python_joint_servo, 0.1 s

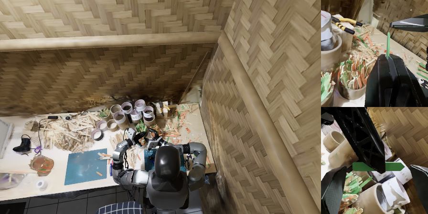R joints -85 -28 73 -24 30 35 -23, 279 146 251, 53 84 -9, 60 -29 75, 67. L joints -14 49 37 -29 -67 62 -33, 282 160 252, 68 -71 -17, -67 -70 27, 1. Camera -120 36 1208, 54 3 -84, 7 -100 1
right.servo_j([-1.478, -0.496, 1.270, -0.414, 0.521, 0.605, -0.403])
right.gripper.move(0.067)
left.servo_j([-0.251, 0.849, 0.652, -0.504, -1.166, 1.090, -0.584])
left.gripper.move(0.001)

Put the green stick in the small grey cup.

right.servo_j([-1.490, -0.569, 1.222, -0.538, 0.582, 0.668, -0.412])
right.gripper.move(0.068)
left.gripper.move(0.000)
